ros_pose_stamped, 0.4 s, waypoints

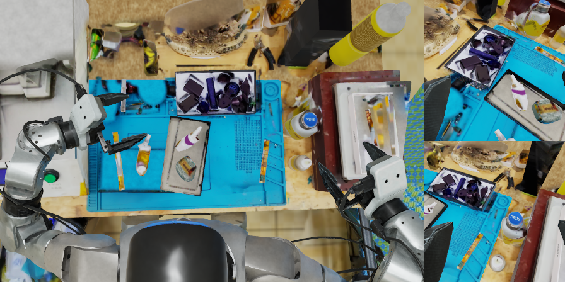R 164 -278 269, 75 33 -57, 39 -92 -3, 82. L 247 95 171, 32 -88 -34, -89 -41 22, 82. Camera 146 -1 901, 7 -8 -99, -1 -100 8
right_pose: {position: {x: 0.1644, y: -0.2778, z: 0.2687}, orientation: {x: -0.871, y: -0.168, z: -0.451, w: 0.103}}
right_gripper: {position: 0.0822}
left_pose: {position: {x: 0.2474, y: 0.0947, z: 0.1714}, orientation: {x: 0.722, y: -0.387, z: 0.426, w: 0.383}}
left_gripper: {position: 0.0822}

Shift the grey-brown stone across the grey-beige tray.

left_pose: {position: {x: 0.2118, y: -0.0137, z: 0.1565}, orientation: {x: 0.594, y: -0.610, z: 0.340, w: 0.400}}
